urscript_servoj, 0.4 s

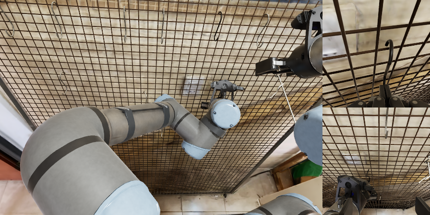R joints -71 -52 -111 -76 81 16, 376 -357 1542, 53 2 -85, 1 -100 -2, 87. L joints -138 -120 -98 -14 106 -29, 465 -303 1249, 60 -25 -76, -27 -96 11, 4. Camera -7 -9 1943, 56 -8 -83, -5 -100 6
servoj([-1.2392, -0.9131, -1.9326, -1.3316, 1.4195, 0.2747]) # right
rq_move(2) # right
servoj([-2.4024, -2.1008, -1.7080, -0.2452, 1.8497, -0.5148]) # left
rq_move(243) # left

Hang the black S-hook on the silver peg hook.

servoj([-2.4257, -2.0327, -1.7294, -0.2944, 1.8632, -0.5336]) # left
rq_move(254) # left
